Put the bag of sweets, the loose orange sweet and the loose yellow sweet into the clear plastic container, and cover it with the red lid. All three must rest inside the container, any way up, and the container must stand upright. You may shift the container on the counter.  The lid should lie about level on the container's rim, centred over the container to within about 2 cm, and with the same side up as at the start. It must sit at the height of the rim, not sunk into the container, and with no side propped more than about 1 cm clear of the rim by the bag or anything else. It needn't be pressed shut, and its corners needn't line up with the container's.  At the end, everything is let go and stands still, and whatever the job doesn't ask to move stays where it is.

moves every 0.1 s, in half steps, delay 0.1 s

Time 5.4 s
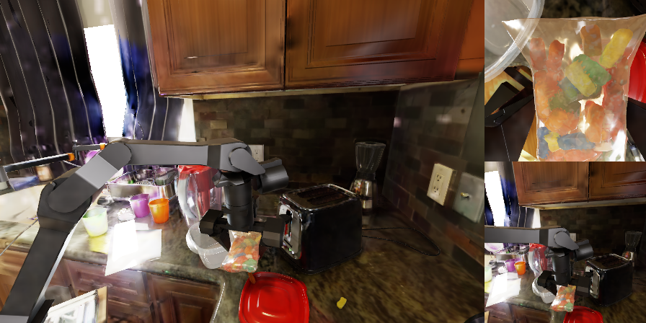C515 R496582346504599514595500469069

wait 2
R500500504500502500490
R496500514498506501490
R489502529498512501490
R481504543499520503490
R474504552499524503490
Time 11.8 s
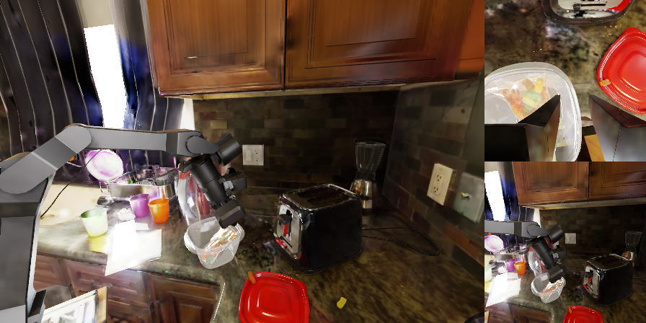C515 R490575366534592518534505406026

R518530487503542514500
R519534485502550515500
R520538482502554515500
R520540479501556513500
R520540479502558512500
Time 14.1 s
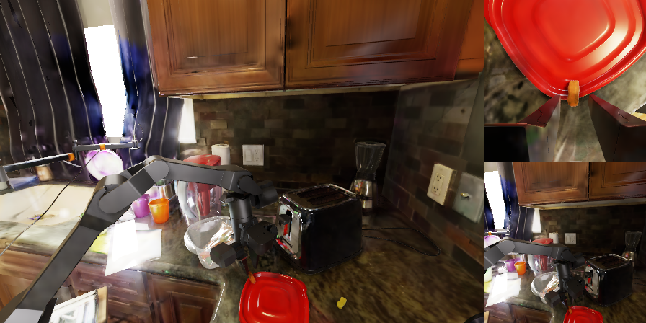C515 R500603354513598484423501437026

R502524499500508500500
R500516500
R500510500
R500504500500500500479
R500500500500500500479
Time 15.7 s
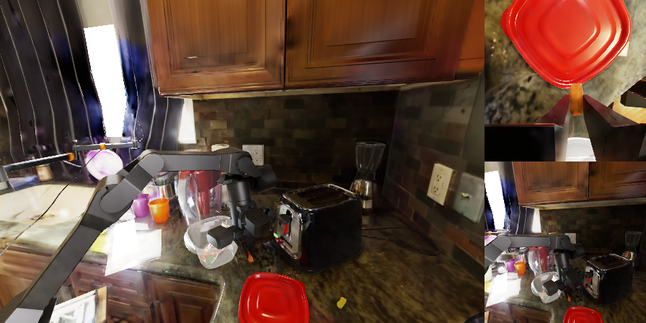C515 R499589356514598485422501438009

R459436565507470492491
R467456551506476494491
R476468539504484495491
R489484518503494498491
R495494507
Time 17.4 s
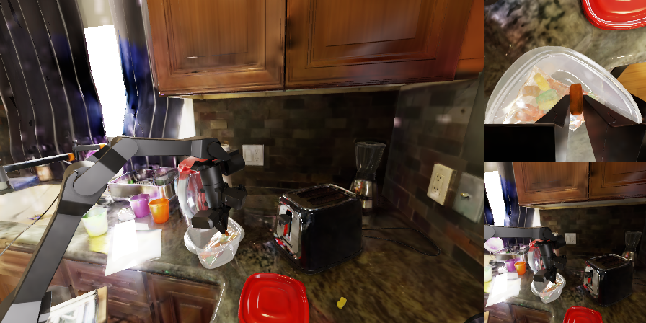C515 R480586373515599497471502404009

R434554510500438512491
R447544505498450508491
R466528501499470505491
R487512501501488502491
hold
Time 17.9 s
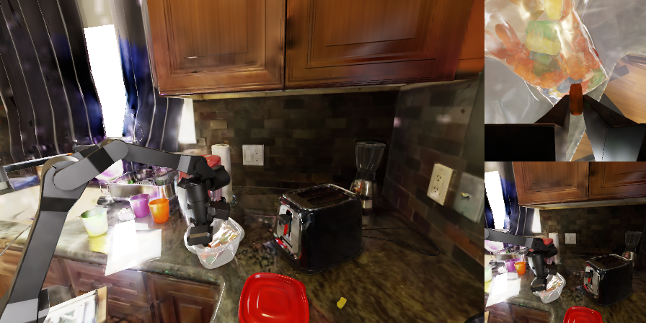C515 R467597374507600501512500401009

hold
hold
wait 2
R500508500
R498516501
R498514501498500501516
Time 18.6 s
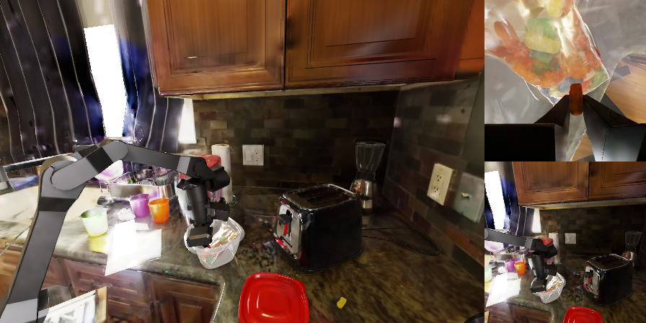C515 R467598374507600502512501401009

R500506500498500501516
R501500502500500500515
hold
hold
hold
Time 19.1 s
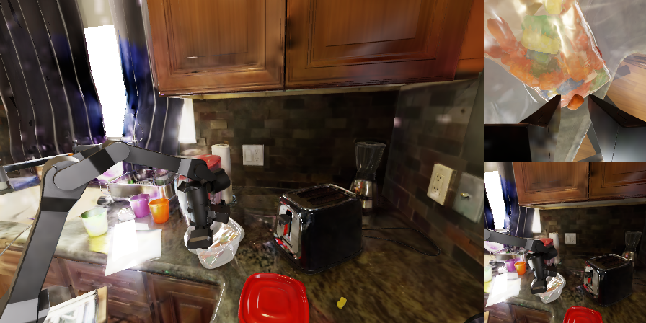C515 R467599374507600501512500401024

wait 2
R502482499
R503464494
R518444476503494494500
R535434457505488488500
R551432444506484483500
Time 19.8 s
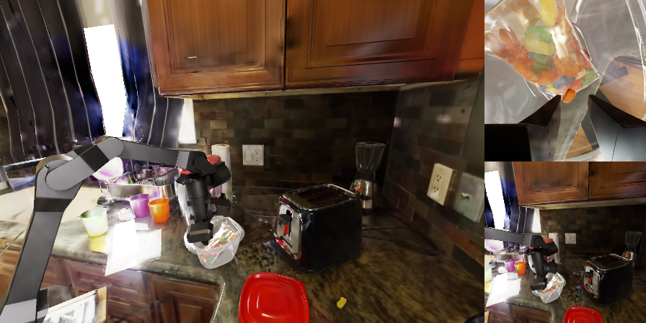C515 R471590370510599504516502401024

R554434437508484482500
R553438435508484482500
R552440438506482483500
R541454454504486486500
R528466468503490489500
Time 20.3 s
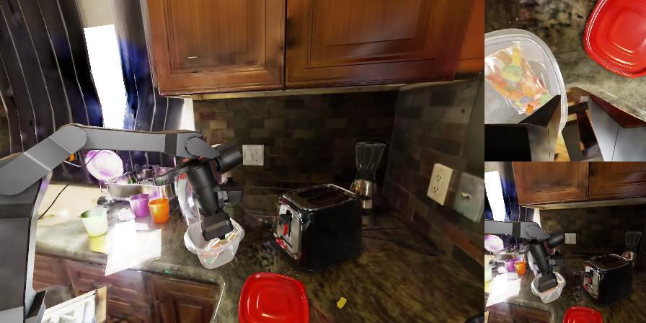C515 R483576356523597511528504404024

R512484484502496496500
R503496494
hold
hold
hold
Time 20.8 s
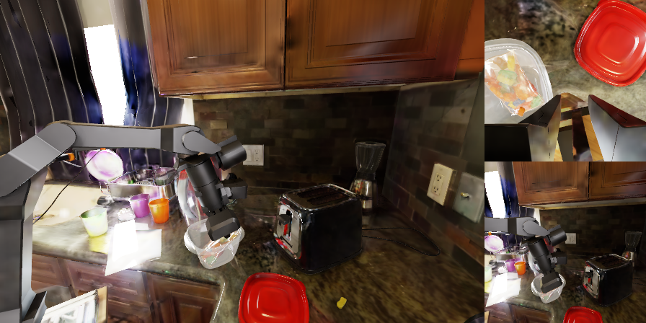C515 R485573353525596513532505405024

hold
R511502503501498497500
R541512507504494495500
R584524510509488492500
R623536506514482488500
R648550497515478482500
R664562480514474476500
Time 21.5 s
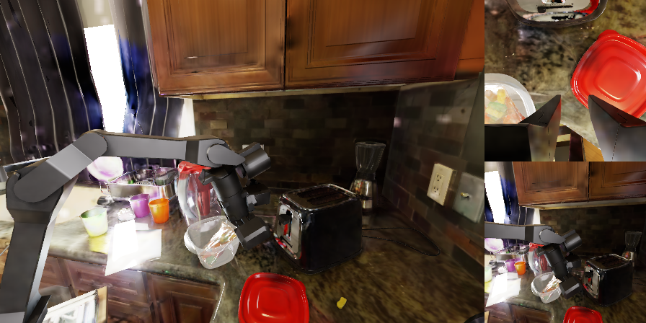C515 R504579355530593523540509409024

R666568461514472471500
R657572445510474469500
R639570437507476468500
R613564436504480470500
R581550445503484477500
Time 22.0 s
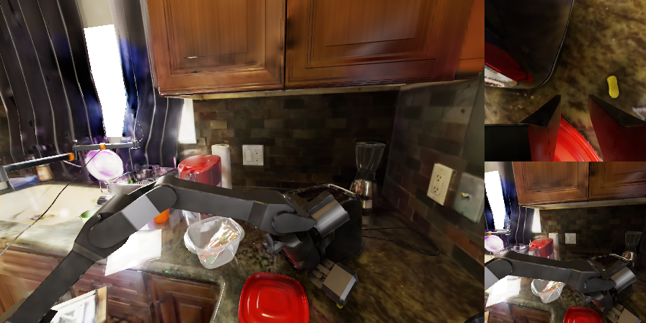C515 R542597343544581539561505421024

R548530463501490486500
R520512486499496494500
R504500500
hold
hold
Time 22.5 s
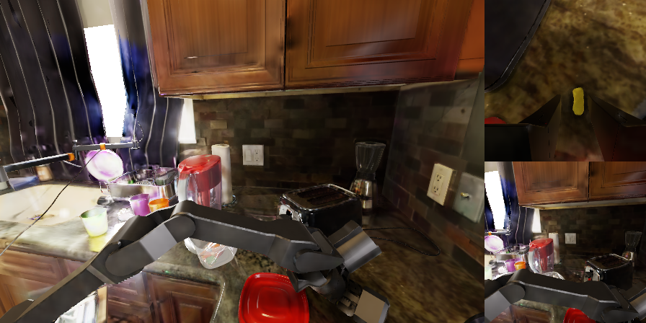C515 R550603338548576543566500425024

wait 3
R505508501500502500500
R510520501
R513530499500504500500
R514528501
R512522500502504499500
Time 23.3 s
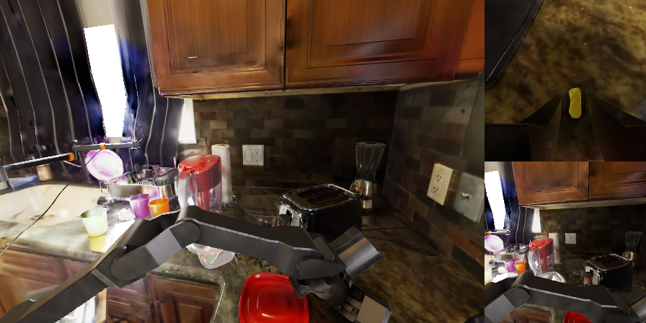C515 R552608337550576541564500423024

R505514501
R501510502
R500504500500500500481
R500504500501500502481
R500502500498500501494
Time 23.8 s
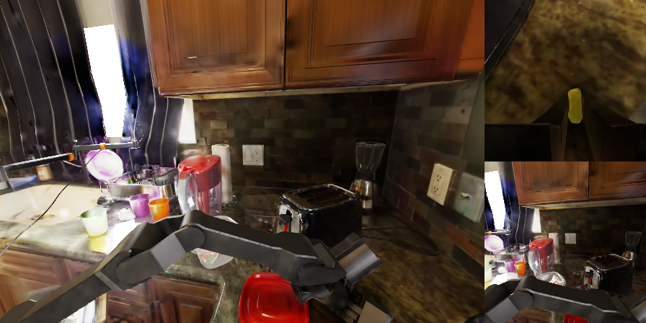C515 R553609337550576541563501422010

hold
hold
hold
R497482502
R495462503
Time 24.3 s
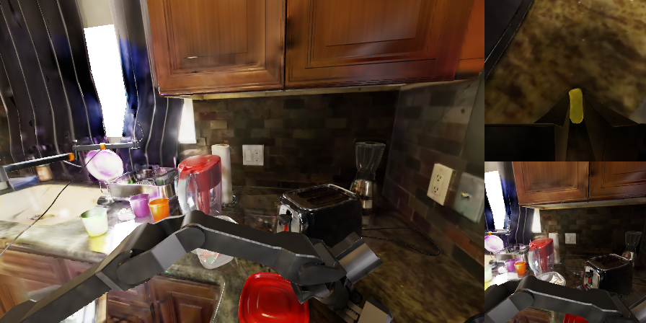C515 R553609337550576541563501422009

R474438515
R453424527
R431428537499500503491
R423434542
R418436542
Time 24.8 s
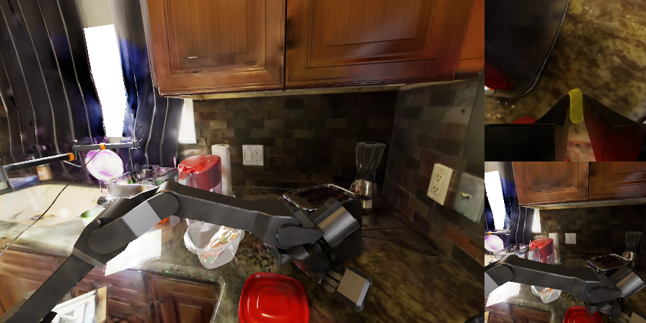C515 R543594343549577541563501423009

R417436545
R417434545499500503491
R419434544
R421436543
R423442542498500501491
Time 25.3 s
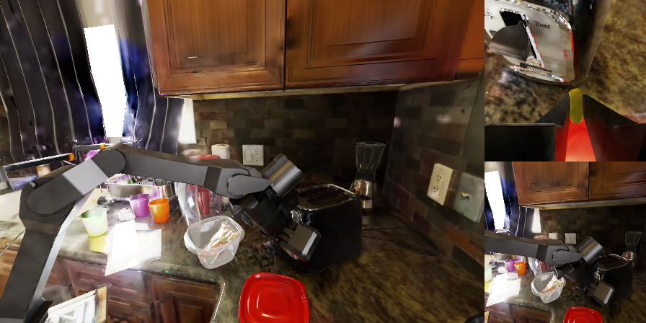C515 R522577354548578540563501423009

R440454532
R457466522
R482482508
R493494504
hold
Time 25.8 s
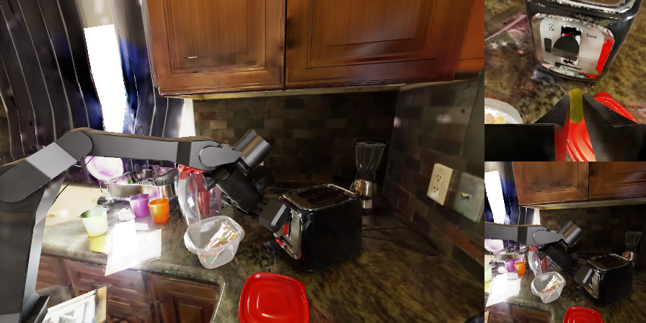C515 R511568360548578540563501423009

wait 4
R492506507499500503491
R474520524
R451538547498500504491
R425554563
R407564567498500504491
R394570560
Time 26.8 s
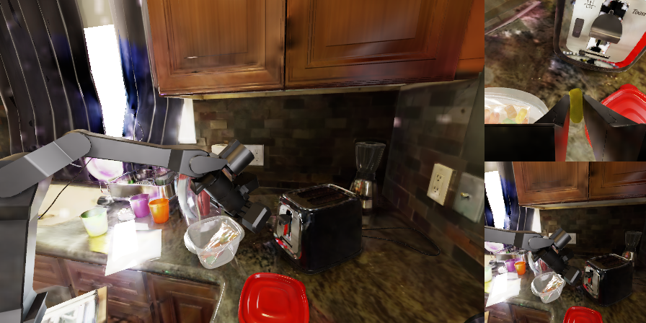C515 R500576370546580539564501423009

R394564549
R403558537
R421546522
R451528512
R480510502
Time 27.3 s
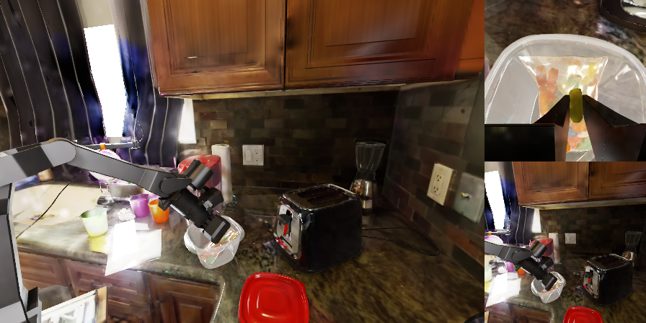C515 R475591380545581538564501423009

R496500500
hold
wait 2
R500508500
R500518500499500503491
R500514500501500502515
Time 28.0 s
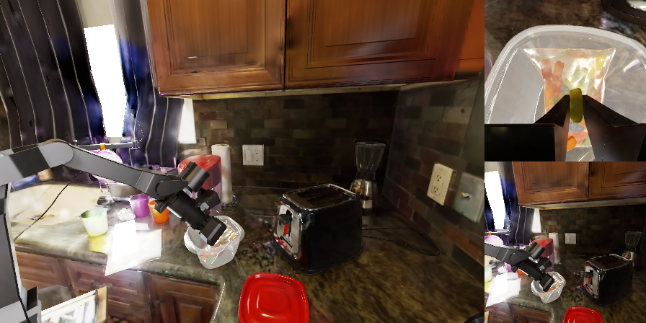C515 R475592380546580538563501423009

R500506500501500502515
R500502500500500500514
hold
hold
hold
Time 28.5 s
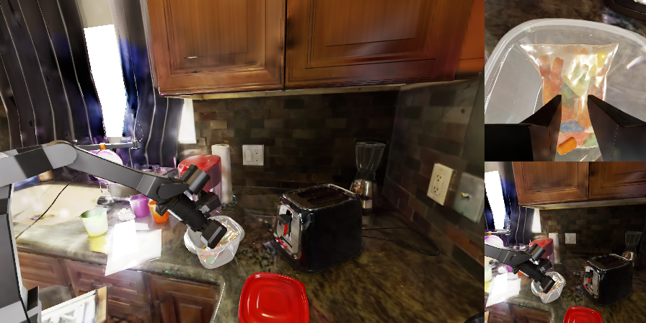C515 R475593379545581538563501423023

hold
hold
R502480496
R503458494
R517438470499510507500
R527434446497520515500
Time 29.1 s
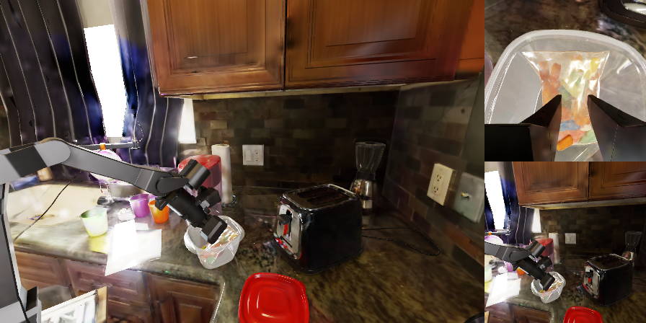C515 R476588378545581537563501422023

R528446445496520514500
R522462458497514511500
R510482478499506505500
R505492493
hold
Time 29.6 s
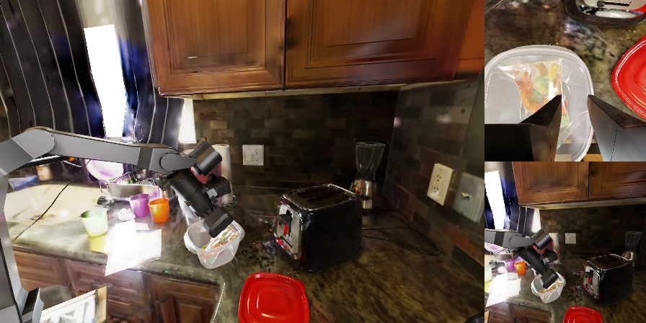C515 R481578368542586530552505415023

hold
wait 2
R509506492499506503500
R535520469495518512500
R566536435491534524500
R586552400489550534500
